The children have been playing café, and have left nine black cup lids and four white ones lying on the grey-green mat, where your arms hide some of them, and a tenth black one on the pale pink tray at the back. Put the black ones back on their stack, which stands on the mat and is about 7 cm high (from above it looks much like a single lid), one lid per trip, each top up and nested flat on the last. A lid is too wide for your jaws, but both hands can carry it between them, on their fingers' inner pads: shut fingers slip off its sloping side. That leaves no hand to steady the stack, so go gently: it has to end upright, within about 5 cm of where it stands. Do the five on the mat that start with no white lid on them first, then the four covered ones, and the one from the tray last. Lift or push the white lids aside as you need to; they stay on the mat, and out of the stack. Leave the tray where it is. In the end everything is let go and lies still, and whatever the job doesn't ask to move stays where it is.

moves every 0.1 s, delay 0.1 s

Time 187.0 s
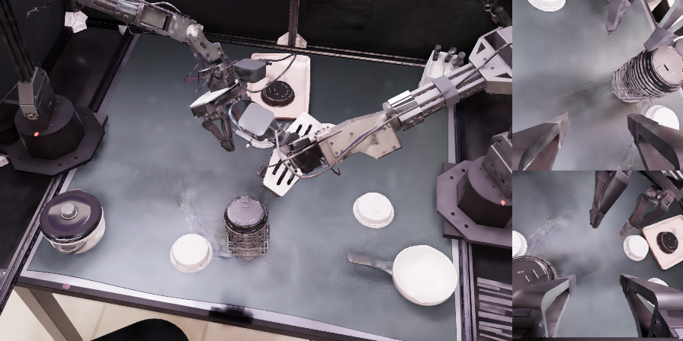C553 R509705420461577551451530418054 L495711436537577448548532582054

R523521574500504499500 L509508575499503500500
R524524574500504498500 L509509575499504500500
R524527573500504498500 L509511575499504499500
R523529572500503498500 L509512575499504499500
R523532571500503498500 L508514574499504499500
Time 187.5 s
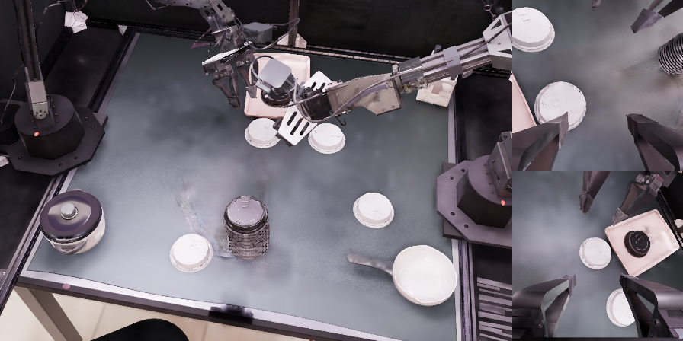C553 R518712453464576554446530421054 L498718470534577446551533579054

R523535570500504498500 L507515574500505499500
R522539564499504497500 L507516568500505499500
R521541557499503497500 L507516562500505499500
R517537542499502497500 L506514547500504498500
R514534531498502497500 L505511534500503498500
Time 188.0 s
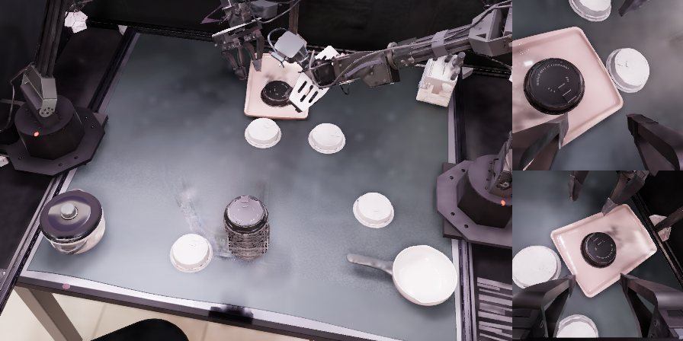C553 R526722482467575557441531425054 L500727499531577444555534576054

R508526513498501497500 L504503518
R505517504 L503497506
R502512499 L504493501
R502512498 L503493500
R502512498 L503492500
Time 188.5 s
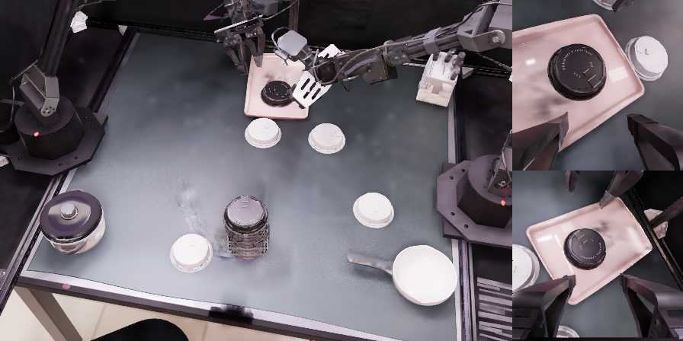C553 R527726486468575557441531426054 L500730504531576443555534576054

R502511498 L503492500
R502508498 L503493500
R501506498 L502495499
R501504499 L502496499
R501502499 L501496499
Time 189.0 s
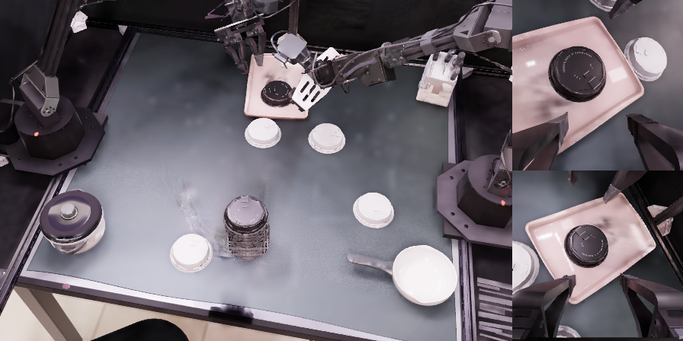C553 R527728486469576556441531425054 L501729504531576443557533575054

L501496499
L501497499
L501497499
L501497499
L501497500
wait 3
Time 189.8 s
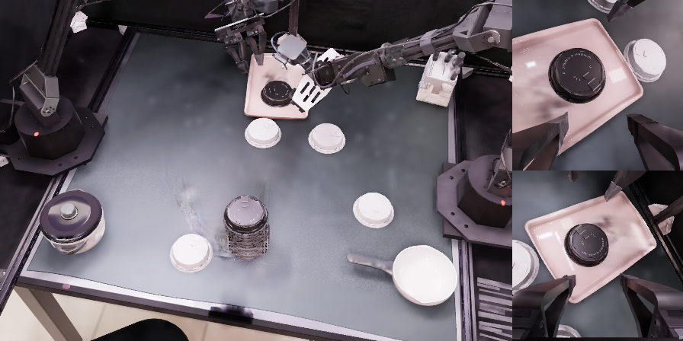C553 R528729486469577556441531425054 L501728504531576443557533575054

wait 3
R484500501500499501500 L512509495500501501500
R469499503501498502500 L524517489499501502500
R460501506501498502500 L530524486498501503500
R461505507 L530527485498501503500
R474509508 L519528490
R485511509 L507531492498500503500
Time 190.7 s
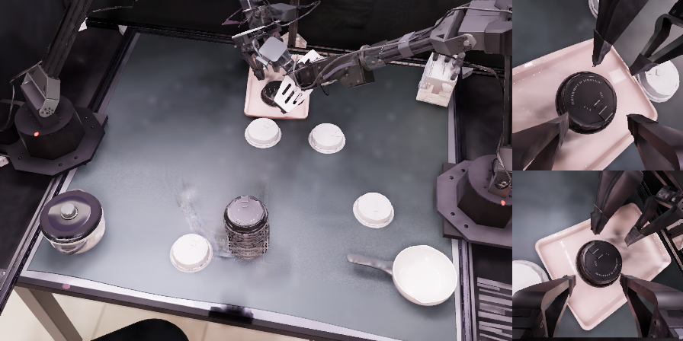C553 R516733488468577556442531424054 L512733499530576443559532574054

R493510508 L500529495498499503500
R497510508 L498526496498499502500
R498507508 L497523495
R499505507 L495523493498500503500
R502502510501502501500 L495519489498501503500
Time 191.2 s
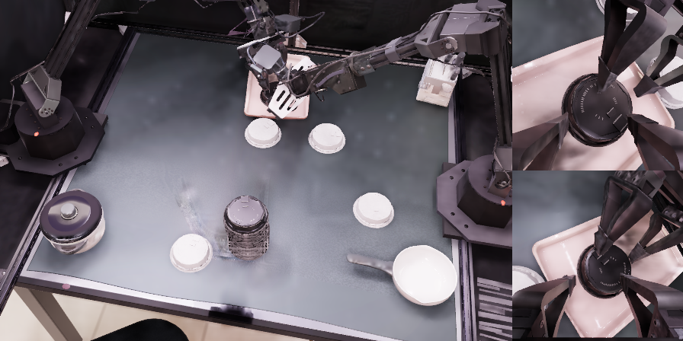C553 R515739489467577555443531424054 L513738498530576443558532574054

R505501513 L496516485498502503500
R509499516501503500500 L497511482498503502500
R513499520501504499500 L497509476498504502500
R513498519501505499500 L497508477498504503500
R513498518501505499500 L497509479498504503500
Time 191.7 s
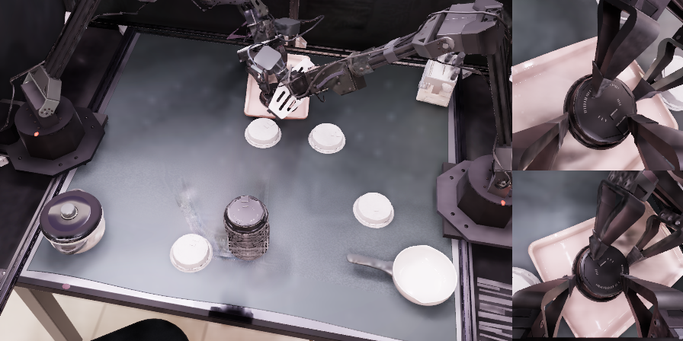C553 R515739490467576555442530424054 L514739498531576443558532575054

R513498518501504499500 L497508478498504503500
R513498518501504499500 L497508478498504503500
R513498518501505499500 L497508479498504503500
R513498519501505500500 L497509478497505503500
R513498519501505500500 L498508479497505503500
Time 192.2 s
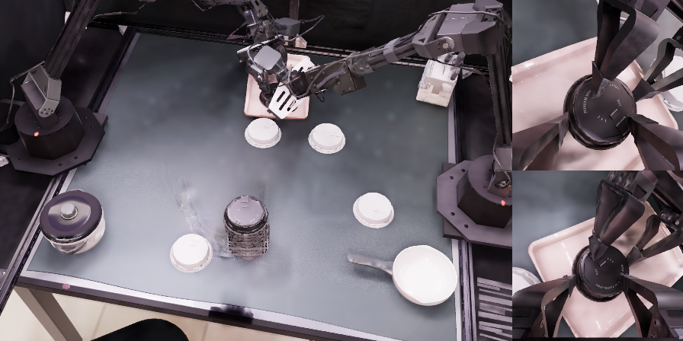C553 R515739490467576555443530424054 L514739498532576443558532575054

R513498519501505499500 L497509479498505503500
R513498519501505499500 L497509479498504503500
R514499518501505499500 L497509478497504504500
R507489514502504501500 L500503486499502503500
R500480510502504502500 L502498492500501503500
R501472509502504502500 L500491489499501503500
R500464509502503502500 L497486487498502503500
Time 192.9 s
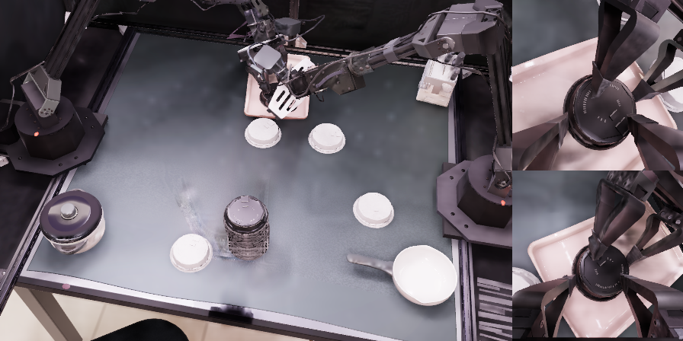C553 R515738490468577555442530425054 L514738497531577444557533575054

R498452502502502503500 L495472481498502502500
R498444496502502503500 L496462476
R495438479502502503500 L494454460499501502500
R493437465502501503500 L491453447
R490442452501500503500 L488459434499500502500
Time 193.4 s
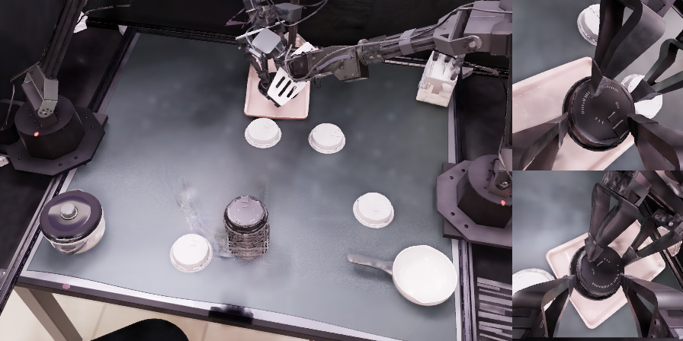C553 R513720481468576556442531425054 L512721488531576443556534576054

R489449446501499503500 L486466429499499502500
R489456442501498502500 L485475426499498502500
R489461441501498503500 L484481425499497502500
R488471439501498502500 L484488424499497502500
R488478438501497501500 L483492425500497502500
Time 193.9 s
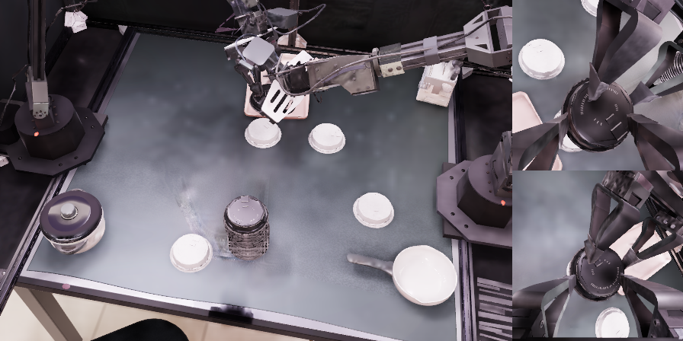C553 R508706452465577554446530422054 L508706458533577445553533578054

R488481437501497501500 L483495425500497502500
R487481437501497501500 L483497424500496502500
R487484436500497501500 L483501424501496502500
R486488436500497501500 L483505424501497502500
R486492436500498501500 L483511424501497503500
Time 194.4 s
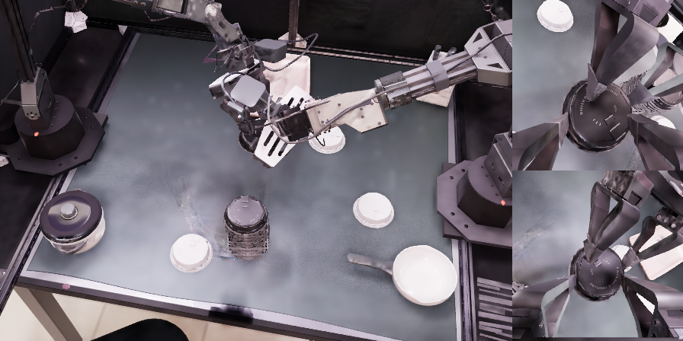C553 R503701421462577551452530418054 L502701426537577448546533582054

R486494436501498501500 L483516425502498503500
R487497442 L484519432502499503500
R488500449501500502500 L486520439502500502500
R490503466 L489524455
R491505478 L491529468502500503500
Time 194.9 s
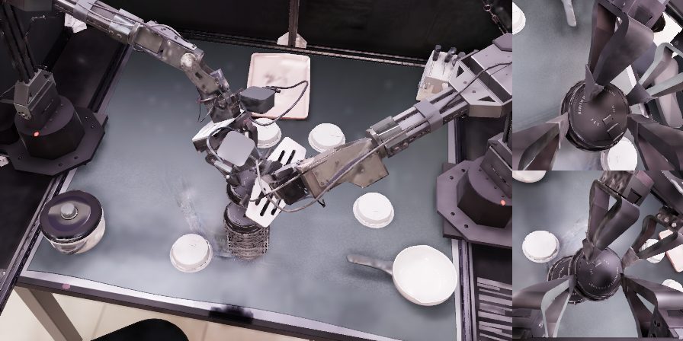C553 R499703393460577549455530416054 L497703399539577449544533584054

R495506495501501501500 L493530483502501503500
R498506504502501500500 L495529492502501503500
R498505508 L496528497502501503500
R499506508 L495528497502501503500
R499505508 L495528497502501504500
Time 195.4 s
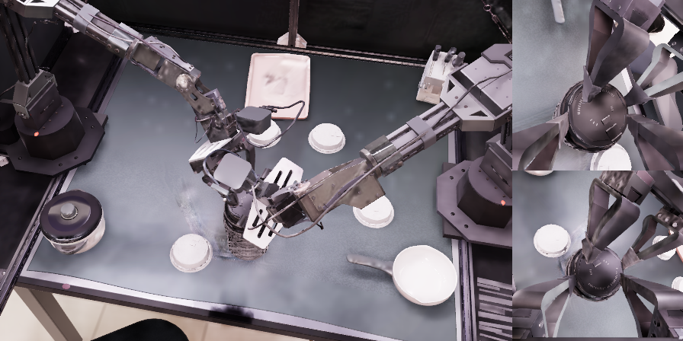C553 R498708390460577549456531416054 L497707395540577450544532584054

R498505508 L495527497502501504500
R498504508 L494526497502501504500
R499503509 L495524498502501503500
R497498505501501502500 L497522501502500503500
R495494501500501503500 L499520504502499503500
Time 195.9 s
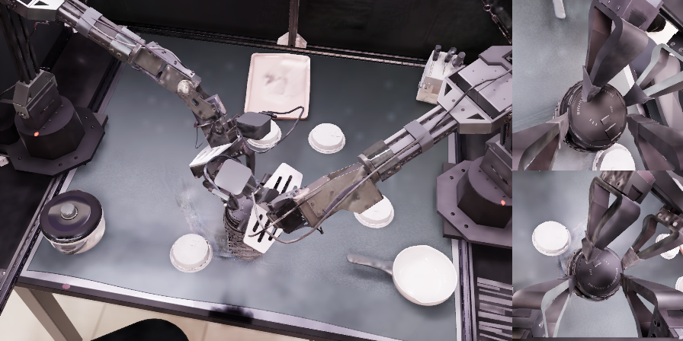C553 R499711390460577549456531416054 L497710395540577450544532584054

R496494496 L500516509502499503500
R497494491499500502500 L501513513502499502500
R497485489499499503500 L501510517502498502500
R498478486499499504500 L500508519502498503500
R504478489499499502500 L495491513501499501500
